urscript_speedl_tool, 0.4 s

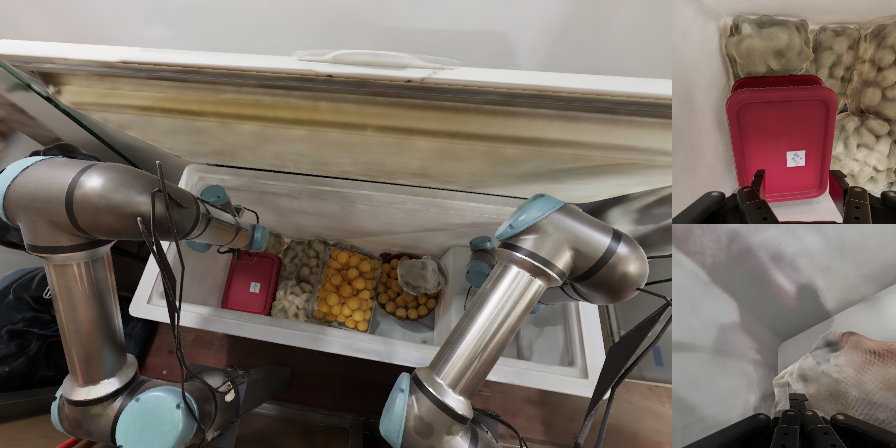R 510 1146 77, 32 56 -76, -78 62 13, 0. L -424 1056 325, -4 96 -28, 99 -1 -17, 60. Camera 1456, -6 92 38, 100 7 0

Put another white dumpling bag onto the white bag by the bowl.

speedl(in_tool([0.005, 0.038, -0.036, 0.00, -0.12, 0.00]), a=5) # right
rq_move(255) # right
speedl(in_tool([0.000, 0.000, 0.000, 0.00, 0.00, 0.00]), a=5) # left
rq_move(80) # left
